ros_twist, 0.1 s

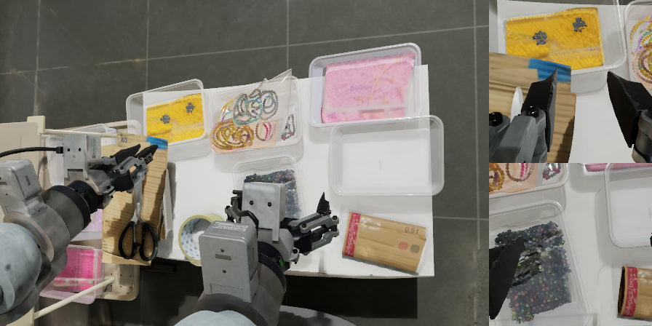R 431 -83 164, 46 -3 -89, -6 -100 0, 88. L 500 173 148, 50 -7 -86, -2 -100 6, 35. Camera 448 -200 700, 4 33 -94, 1 -94 -33

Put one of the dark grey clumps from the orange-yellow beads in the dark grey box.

right_twist: {linear: {x: 0.032, y: -0.262, z: 0.067}, angular: {x: -0.09, y: -0.63, z: -0.06}}
right_gripper: {position: 0.092}
left_twist: {linear: {x: 0.166, y: -0.052, z: -0.131}, angular: {x: -0.01, y: 0.81, z: 0.22}}
left_gripper: {position: 0.028}
